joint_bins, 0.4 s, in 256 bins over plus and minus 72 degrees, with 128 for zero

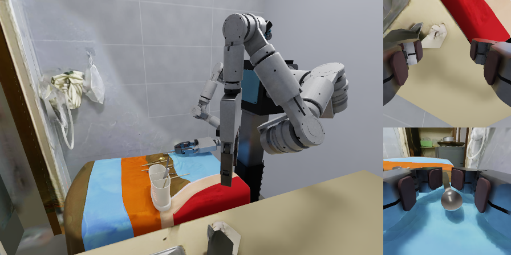R joints -63 96 -35 -82 -44 125 115, 459 -228 32, 98 -15 -9, -15 -99 -3, 18. L joints -151 -66 117 -106 -76 142 -23, 441 441 259, -7 -4 -100, -66 -75 7, 102. Camera 759 927 631, -32 -88 -34, -94 34 0

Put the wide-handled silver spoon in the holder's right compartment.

130 126 130 118 124 131 121 45 128 128 128 128 128 128 128 253
